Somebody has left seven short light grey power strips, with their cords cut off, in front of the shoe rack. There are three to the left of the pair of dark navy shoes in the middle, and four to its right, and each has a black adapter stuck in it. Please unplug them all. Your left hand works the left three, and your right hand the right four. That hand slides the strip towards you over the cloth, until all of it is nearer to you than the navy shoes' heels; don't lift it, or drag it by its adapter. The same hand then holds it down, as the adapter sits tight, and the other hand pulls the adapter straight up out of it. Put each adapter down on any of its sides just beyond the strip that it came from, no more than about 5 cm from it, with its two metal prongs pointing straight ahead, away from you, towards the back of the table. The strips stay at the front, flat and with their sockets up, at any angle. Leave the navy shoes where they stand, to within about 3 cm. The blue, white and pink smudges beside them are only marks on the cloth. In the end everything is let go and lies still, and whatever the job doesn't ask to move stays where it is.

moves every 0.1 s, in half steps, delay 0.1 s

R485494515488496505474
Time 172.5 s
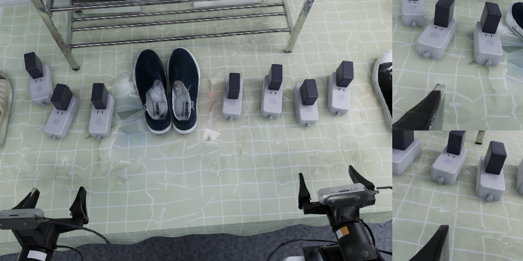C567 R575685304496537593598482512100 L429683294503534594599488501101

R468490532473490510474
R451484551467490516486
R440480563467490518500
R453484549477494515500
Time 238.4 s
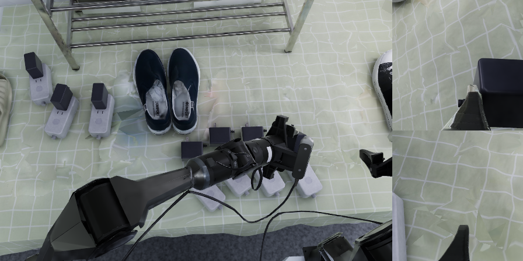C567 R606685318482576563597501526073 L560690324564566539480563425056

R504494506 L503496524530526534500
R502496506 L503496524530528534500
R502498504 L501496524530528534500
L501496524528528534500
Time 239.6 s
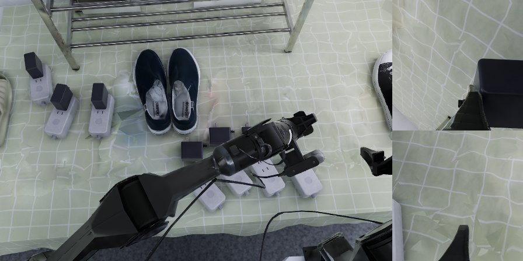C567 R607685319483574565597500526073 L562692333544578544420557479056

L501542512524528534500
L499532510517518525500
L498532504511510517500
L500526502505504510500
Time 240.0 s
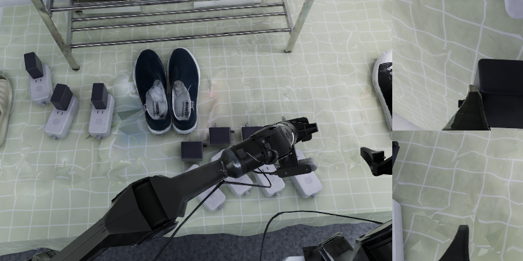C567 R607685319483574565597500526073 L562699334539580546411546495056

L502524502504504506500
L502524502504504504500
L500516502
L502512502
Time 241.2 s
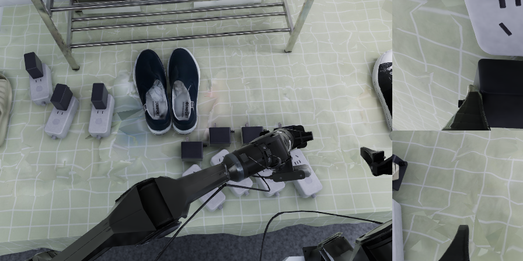C567 R607685319483574565597500526073 L561708334536582546409541499056

L502494504
L502494504
L502496502
L502496500
hold
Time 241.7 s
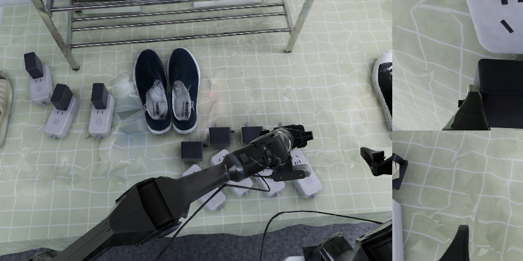C567 R607685319483574565597500526073 L562708335536581546409541499056

hold
hold
L504492498500500500519
L506486500500500500519
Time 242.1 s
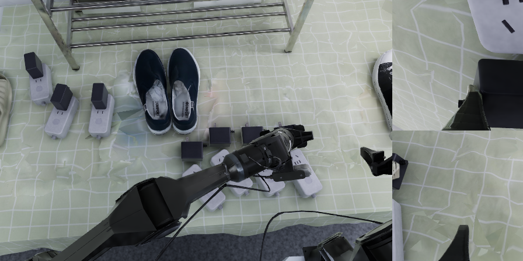C567 R607685319483574565597500526073 L562708334536581547409541499059

L504468500500498500511
L498462498500498500500
L484442493496490498500
L475422490492484492500
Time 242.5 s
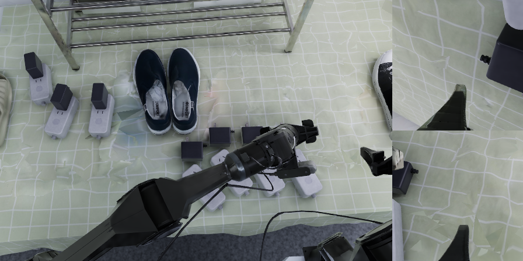C567 R607685319483574565597500526073 L563702335537579549410543499074

L456420495487470487500
L442434499483462485500
L428464504479456487500
L419482511479454491500
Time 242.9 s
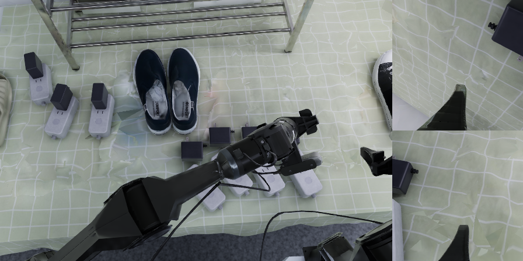C567 R607685319483574565597500526073 L558689334537579550415550483074

L417490515479454489500
L413492517481454489500
L411494515481454487500
L413496513483454485500
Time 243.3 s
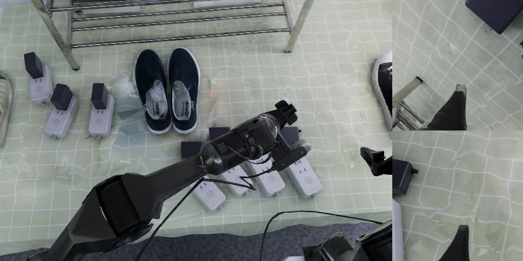C567 R607685319483574565597500526073 L545687335529582549426552457074

L415496511485454483500
L415498511485454483500
L413500511485454483500
L411500509485454483500
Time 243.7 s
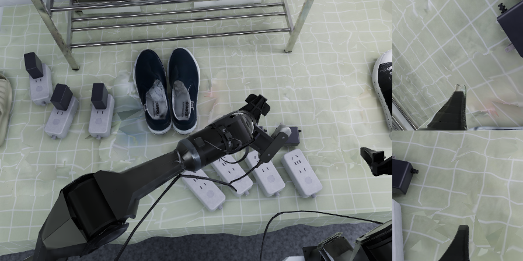C567 R607685319483574565597500526073 L533686336524584549442553438074

L409502509485454483500
L409502507485454481500
L407504506487454481500
L410504503487454481500
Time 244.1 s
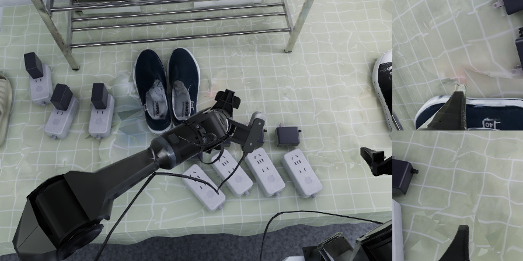C567 R607685319483574565597500526073 L519686337519585548464552423074

L410506501487452481500
L410506501487452481500
L408508500487452479500
L408508498487454479500
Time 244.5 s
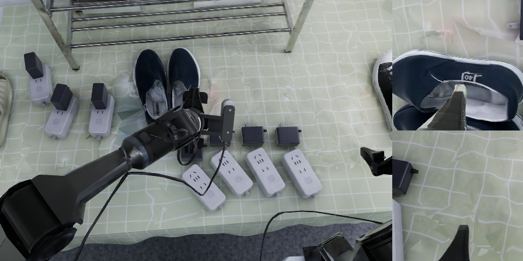C567 R607685319483574565597500526073 L502686337514586548494549413074

L410508497487454479500
L410510497489452479500
L410510495489452479500
L410510495491452479500
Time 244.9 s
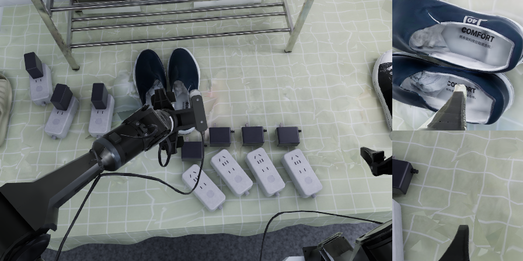C567 R607685319483574565597500526073 L487687337511588547521544413074

L412510493491452479500
L412512493491452479500
L414512493491452479500
L414512491491452479500
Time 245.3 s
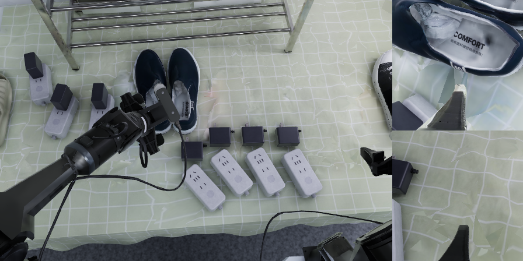C567 R607685319483574565597500526073 L473688336508588546548538421074

L416514491493452480500
L419514489493452480500
L421516489495452480500
L423516489495452480500
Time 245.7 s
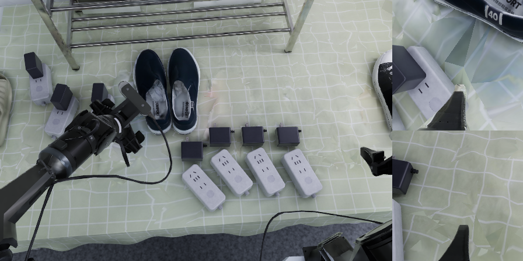C567 R607685319483574565597500526073 L459690335505589546570529435074

L424516491495452480500
L428516492495452480500
L434520492497452478500
L442520493497456480500
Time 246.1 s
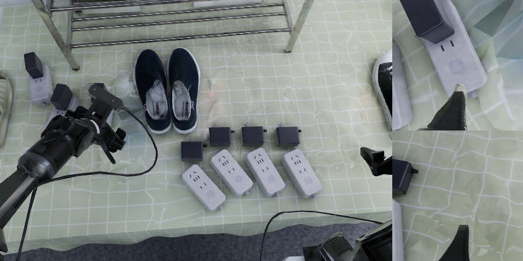C567 R607685319483574565597500525073 L446692334501589545587521456074

L460516496497468484500
L470516498497470486500
L474518500497470484500
L476522501497470484500
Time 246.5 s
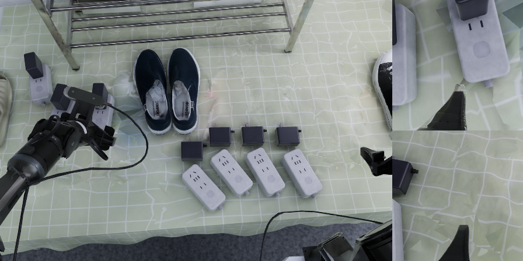C567 R607685319483574565597500525073 L440694334500589545596513473074

L482520497497478490500
L490522499497482490500
L494526502495482490500
L494528504495482490500
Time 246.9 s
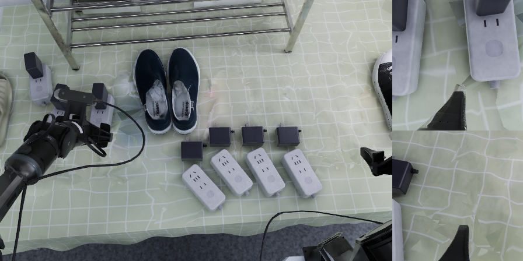C567 R607685319483574565597500525073 L438695334501589546599507485074

L496528502495480488500
L496528504497480488500
L496522500496486492500
L496518498496490494500
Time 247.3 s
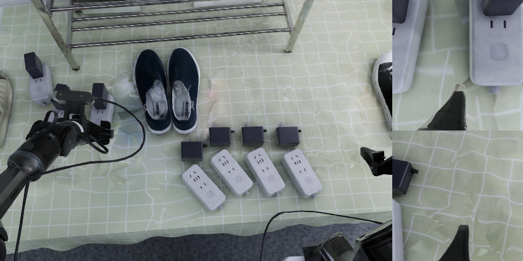C567 R607685319483574565597500525073 L437698336501589545600502493074

L496514496496494498500
L496514496494496498500
L496514494494496498500
L496512494
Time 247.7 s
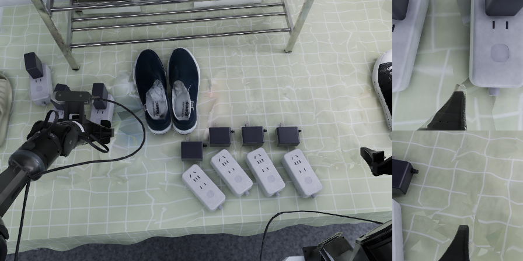C567 R607685319483574565597500525073 L437699336502589545600500496074

L496510496
L496508496
L498506496
L500502496
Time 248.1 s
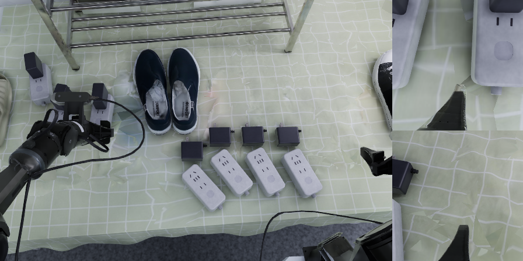C567 R607685319483574565597500525073 L437700336502590544600499498074

hold
hold
hold
hold
hold
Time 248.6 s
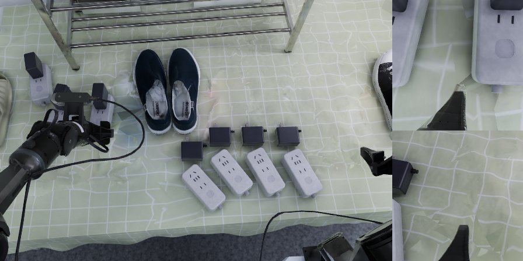C567 R607685319483574565597500525073 L437700335502590544600499498074

R500500500500500500511 L499518510500500500495
R500500500500500500511 L501536518500500500495
R500500500500500500506 L500544526502500500495
L500542528504500500495
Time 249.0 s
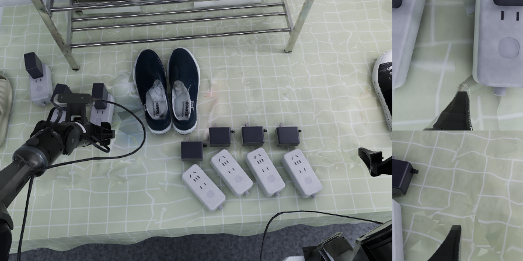C567 R607685319483574565597500525083 L437703336501591542600500498070

R470502502498496500500 L500532526504500500495
R440504504498492500500 L499526524504500500495
R444504503498494500500 L499514518504500500495
R434504500498492500500 L499504516506500500495
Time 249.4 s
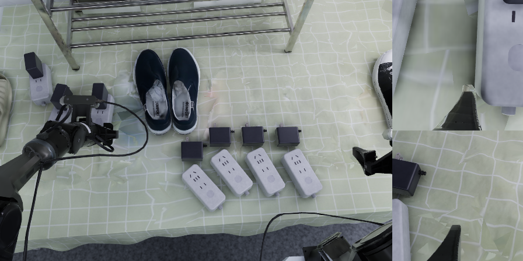C567 R602685320481575564596500528084 L437710338502591541600499498062

R426504500498492500500 L499496514506500500495
R412506501498490500500 L499494512506502500495
R440506498498494500500 L499494510504502500495
R440506494498494500500 L499494510504502500495
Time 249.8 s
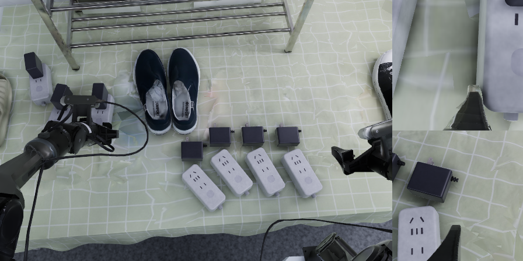C567 R592685321478575563595500533084 L437711339501591542600499498055

R430508494500492500500 L500496508504500500495
R414508493500490500500 L502496508504500500495
R442508493500494500500 L502498506502500500495
R444506491500494500500 L502498504502500500495
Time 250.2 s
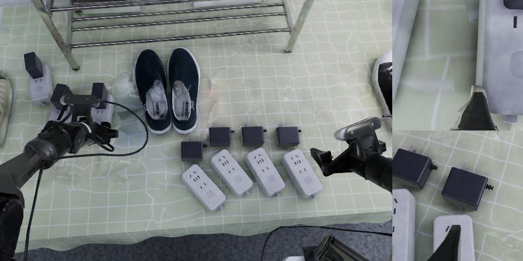C567 R578686320473575561592502539084 L437711339501590543600500497050

R435506488502490500500 L502498504502500500495
R419508487502488502500 L502498502502500500508
R445506489502492502500 L500498502
R445506487502492502500
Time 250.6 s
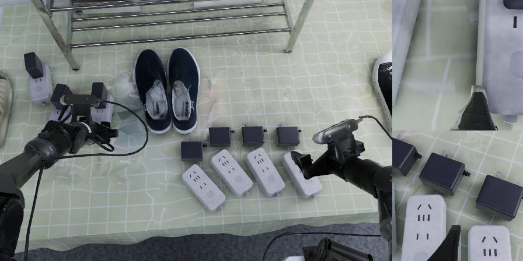C567 R567686319468574560589503545084 L437711340501590543600500498050

R435504484504490502500
R425506481506488502500
R423506479506488504500
R423504479508488504500
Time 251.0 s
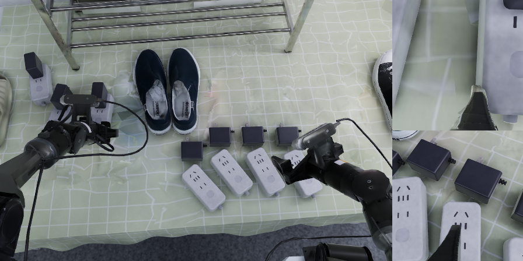C567 R555687317462572558586504551084 L437711340501590543600500498050

R431502482508488504500
R431500480510488505500 L505498486500504500500
R427500478510486507500 L510498475
R433502478510488507500 L512500467500506500500
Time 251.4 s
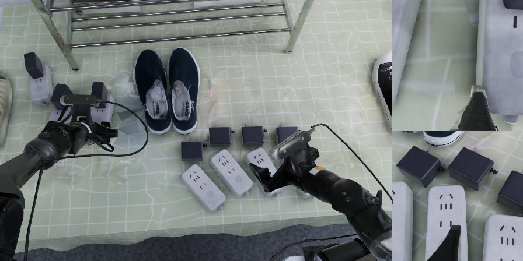C567 R541687313454568557581505559084 L437711339501590544600500497050

R433502476510488507500 L517500455498508500500
R429502476512488507500 L521500445498510500500
R427504474510488509500 L522500439498512500500
R427502474511488509500 L526500433498514500500
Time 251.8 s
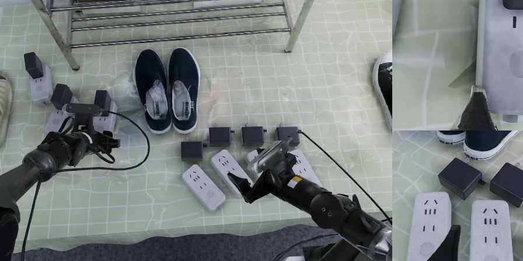C567 R528687309445562556574506566084 L439711333503590544600500493050

R426502471511488509500 L528500430498516500500
R424502469511488511500 L530500428498518500500
R451500481512492507500 L521500449500512500500
R449500481511492509500 L523500449500514500500
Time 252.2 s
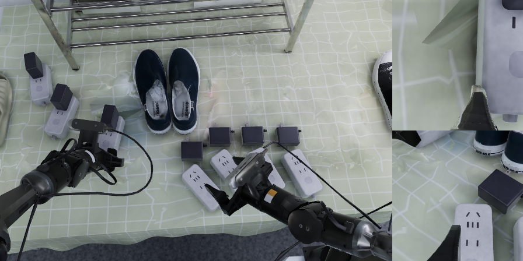C567 R515688304438557554569506572084 L444711322507590543599500484050

R439502476513490509500 L531500446500518500500
R424502469515488511500 L536500434498522500500
R445496481513492509500 L525500453498516500500
R441496486513494511500 L527502452498516500500
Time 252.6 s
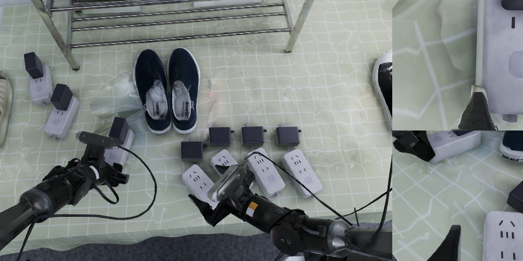C567 R506690299434553553565504576084 L448711314511590542596500474050

R431500484515492513500 L533500446500520500500
R417504481517490515500 L540500434498526500500
R418508493517492515500 L542502428498530500500
R425512508513494513500 L545502425498532500500
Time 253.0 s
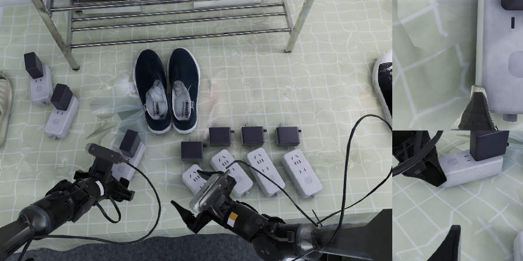C567 R495693297431547555563502578084 L454710306517590541592500461050

R443510511509496511500 L536502438498526500500
R455510515508496508500 L527504444498524502500
R465510518508498506500 L523504447498522502500
R471508520506498506500 L519502455498518502500
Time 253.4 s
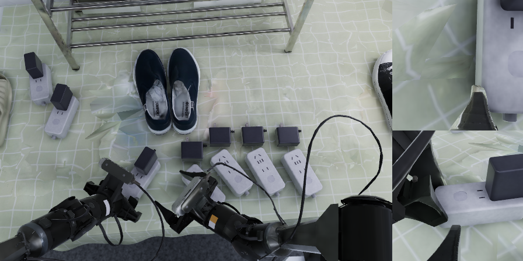C567 R486697298428542555561500579084 L461710296524589538585499447050

R475506519504498504500 L512504461496516502500
R477504517504498504500 L508504466496512504500
R479502515 L506504470498512504500
R483500511504498504500 L502504474498508504500
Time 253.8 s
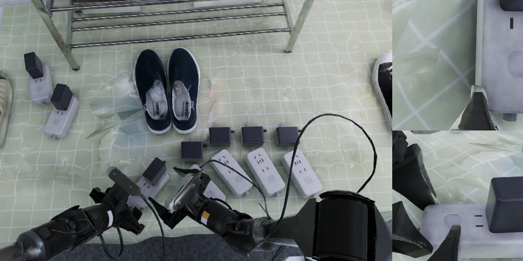C567 R483700301428542555561500579084 L465710291528589535579499439050

R483498511504498504500 L497504484
R483498511504498504500 L493504490
R483498511 L492504492
R485500511 L492504492
